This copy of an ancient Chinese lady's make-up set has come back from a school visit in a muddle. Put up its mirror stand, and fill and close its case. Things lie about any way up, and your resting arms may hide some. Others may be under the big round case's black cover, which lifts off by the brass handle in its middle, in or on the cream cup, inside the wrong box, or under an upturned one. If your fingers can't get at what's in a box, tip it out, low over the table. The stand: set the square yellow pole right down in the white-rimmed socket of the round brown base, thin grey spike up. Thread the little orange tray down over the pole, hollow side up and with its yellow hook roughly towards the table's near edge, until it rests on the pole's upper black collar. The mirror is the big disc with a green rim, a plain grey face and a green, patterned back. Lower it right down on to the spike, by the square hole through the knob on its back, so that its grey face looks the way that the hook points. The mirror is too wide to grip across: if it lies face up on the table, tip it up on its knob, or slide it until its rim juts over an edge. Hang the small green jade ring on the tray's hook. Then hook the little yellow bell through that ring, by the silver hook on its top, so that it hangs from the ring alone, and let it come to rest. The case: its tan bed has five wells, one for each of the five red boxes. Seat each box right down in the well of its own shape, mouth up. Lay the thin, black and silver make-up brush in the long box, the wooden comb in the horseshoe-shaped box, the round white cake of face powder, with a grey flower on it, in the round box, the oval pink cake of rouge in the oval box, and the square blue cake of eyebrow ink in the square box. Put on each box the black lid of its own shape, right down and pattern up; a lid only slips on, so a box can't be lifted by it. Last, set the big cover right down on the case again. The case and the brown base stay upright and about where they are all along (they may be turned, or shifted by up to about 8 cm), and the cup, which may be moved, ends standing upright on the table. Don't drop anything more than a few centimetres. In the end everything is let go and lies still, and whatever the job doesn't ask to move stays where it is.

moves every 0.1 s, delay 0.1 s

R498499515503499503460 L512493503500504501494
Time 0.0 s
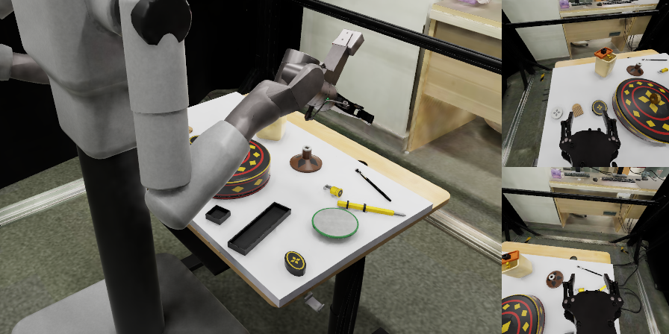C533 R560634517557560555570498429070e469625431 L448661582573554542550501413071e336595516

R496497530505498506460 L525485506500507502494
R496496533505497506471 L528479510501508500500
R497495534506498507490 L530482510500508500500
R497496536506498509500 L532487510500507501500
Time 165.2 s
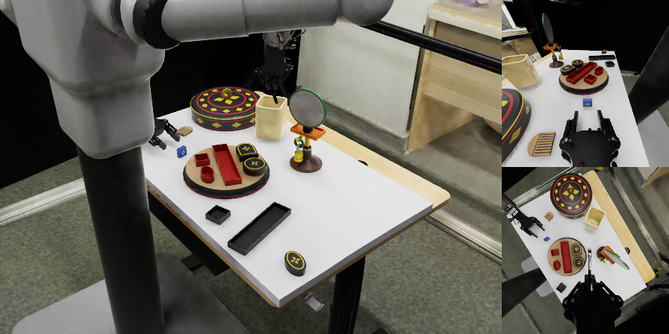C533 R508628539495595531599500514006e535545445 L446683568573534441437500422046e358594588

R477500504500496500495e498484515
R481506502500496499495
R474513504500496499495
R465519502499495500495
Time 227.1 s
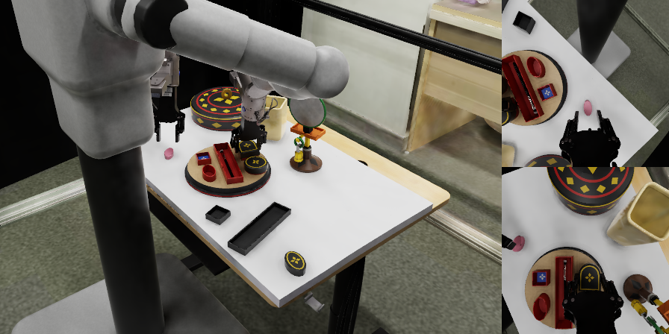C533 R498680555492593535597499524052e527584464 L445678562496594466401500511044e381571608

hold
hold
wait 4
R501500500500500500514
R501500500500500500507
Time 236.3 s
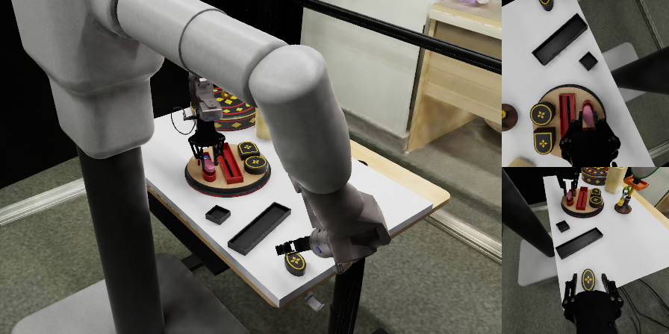C533 R523677456476571566594500535059e511559391 L475676528508594466403499476025e408590599

hold
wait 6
L499502500500504500490
L498504499500507500490
L499505500500506500490
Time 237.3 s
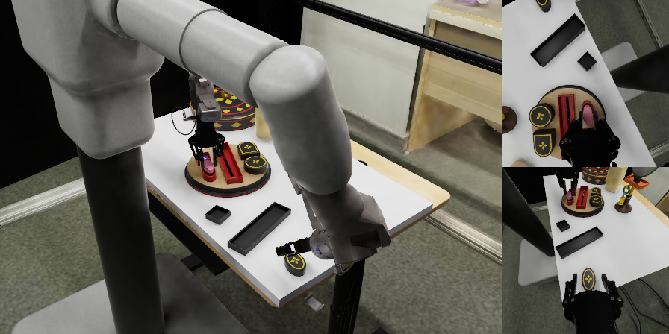C533 R523678455475571566594500535059e511559391 L474677528506594466402499480025e409590599

L500505500500505500490
L500505501501503500490
L500505501
L500503501
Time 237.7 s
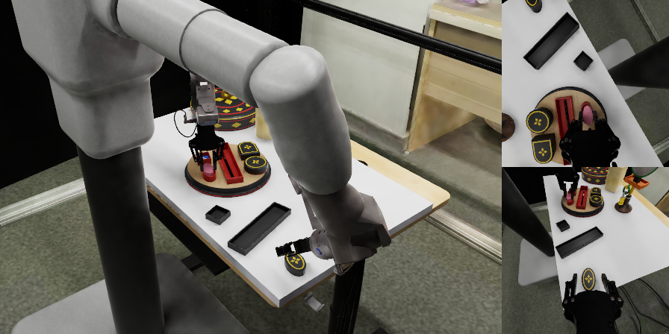C533 R523678455475571566594500535059e511559391 L474679528505594466401499484025e410590599

hold
L499500500500501500514
L499500500500501500507
hold
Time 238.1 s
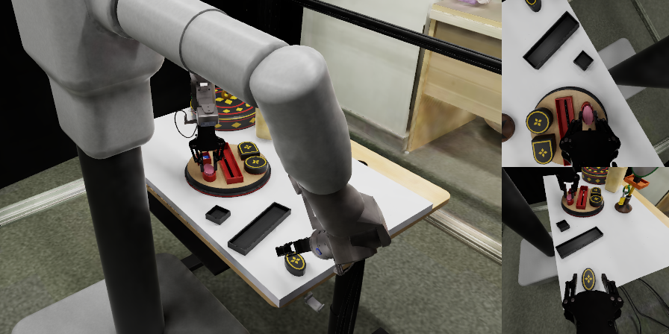C533 R523678455475571566594500535059e511559391 L475679528505594466401499485032e410590599

hold
hold
hold
L500491501
L500482500
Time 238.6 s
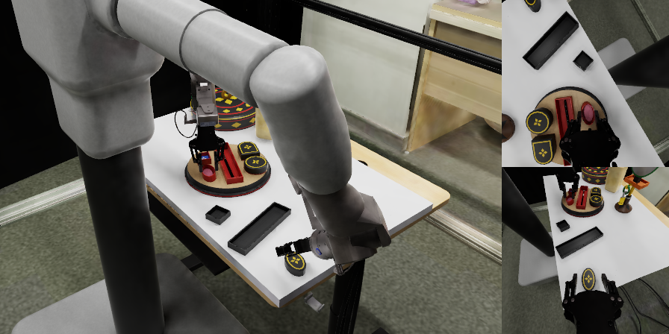C533 R523678455475571566594500535059e511559391 L474678528504594466401499485031e410590599

L501486500
L502494500
L501498501
hold
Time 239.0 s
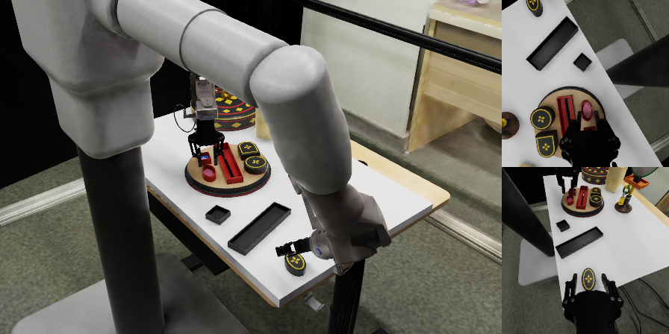C533 R523678455475571566594500535059e511560392 L474675528504594466401499485031e410588600

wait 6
R500508500
R500514500
R498515500
R498509499
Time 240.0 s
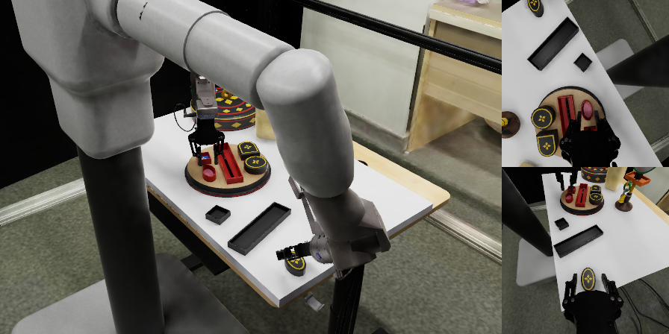C533 R523682456476571566594500534059e513561394 L474674528504594466401499485031e410588600

R499507499
R500508500
R499509500
R499508500
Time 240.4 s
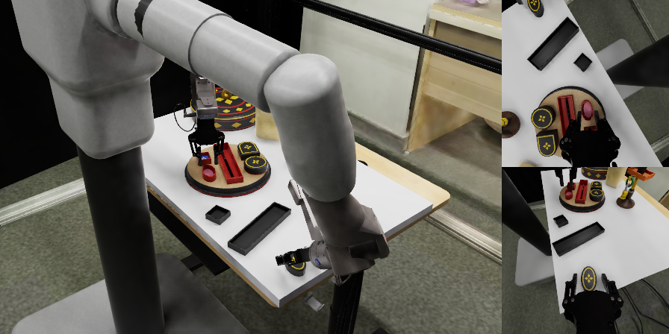C533 R523685456476571566594500535059e515564396 L474674528504594466401499485031e410588600

R500508499
R500507500
R499505500
R499502500
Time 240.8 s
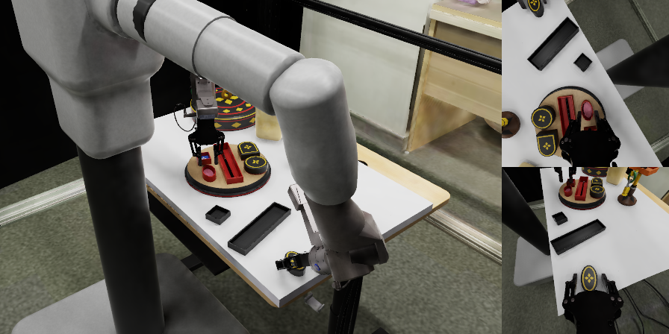C533 R523687456475571566594500535059e516566398 L474674528504594466401499485031e410588600

hold
R500500500500500500460
R500500500500500500460
R500500500500500500460
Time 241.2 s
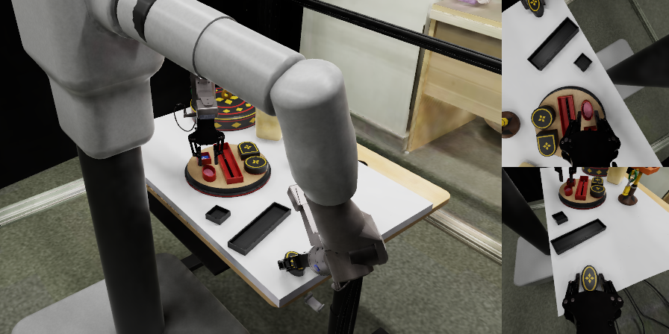C533 R523688456475571566594500535040e516566398 L474674528504594466401499485031e410588600

R500500500500500500461
R500500500500500500461
R500500500500500500461
hold
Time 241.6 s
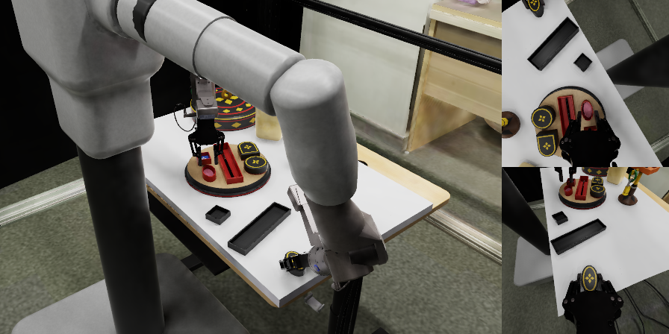C533 R523688456475571566594500535040e515565397 L474674528504594466401499485031e409587601

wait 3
R498489503 L495500514
R496478506 L490501528
R499479508 L492501526
R493487518502501500490 L492501523
R484492527502502500490 L491500526
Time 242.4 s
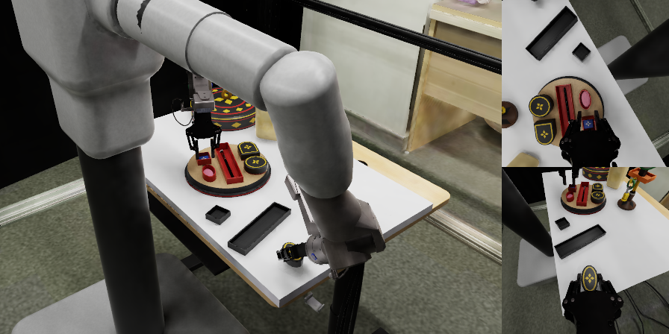C533 R520682458476571566594501534040e513562394 L471674537505594465401499485031e403584603

R482492529503501501490 L491501527
R482492529 L491501526
R482493531502501500490 L491501527
R479491534503501500490 L491502529
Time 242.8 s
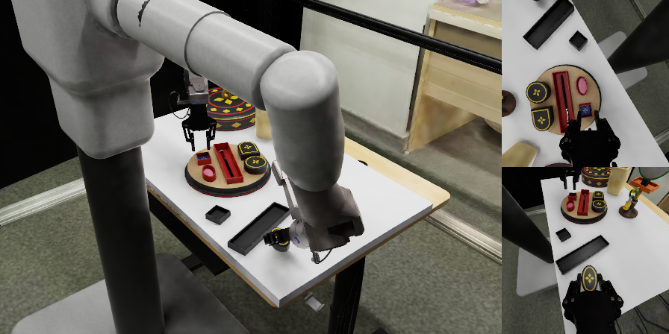C533 R513680470477569568595501532040e513561394 L468674548505594465401499485031e397581605

R486494521 L494502518e487499501
R486495521502500501490 L494501518e487499500
R484495526 L492501520
R477492532503500501490 L490502528
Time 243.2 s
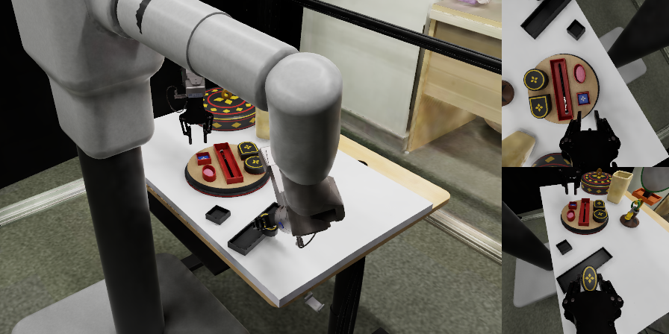C533 R507678479477568570595500531040e514563395 L465674556505594465401499485031e392579606

R485494521 L494501518
R485495520 L495501518
R483495526501501501490 L493501521
R477492533503501501490 L491501527
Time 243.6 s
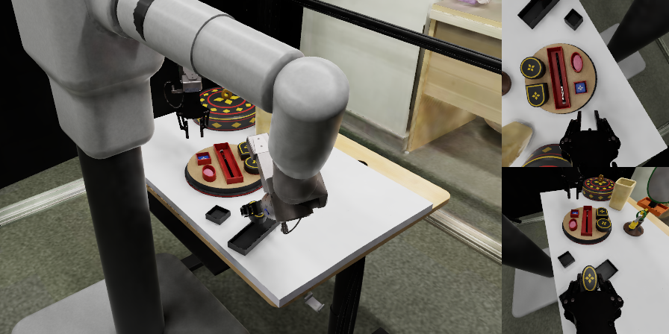C533 R501676489478566572596500529040e516565397 L462675564504594465401499485031e387577607

R484495520e501509503 L495500517
R483495520502499501490e501509503 L496501515
R481495524502501501490 L495501516
R476493531 L493501521
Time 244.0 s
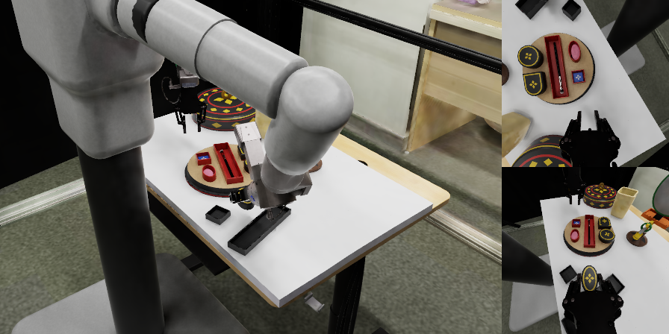C533 R495674499479565573596500528040e518569400 L460675571504594465401499485031e384575607

R484494520 L496500514
R485494521502500501490 L497500512
R483495526 L496500514
R479493528502500501490 L495501515
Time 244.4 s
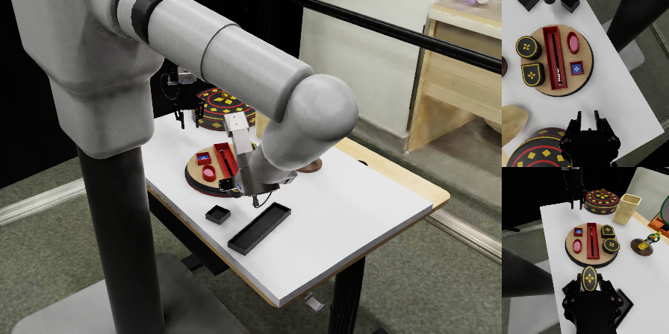C533 R488673508479564574596500527040e520573405 L458674576505594466401499485031e382574607

R479492528503500501490 L495501515
R479493529502501501490 L494500516
R478493528502500502490 L495500516
R480493525502500501490e499518513 L496501514
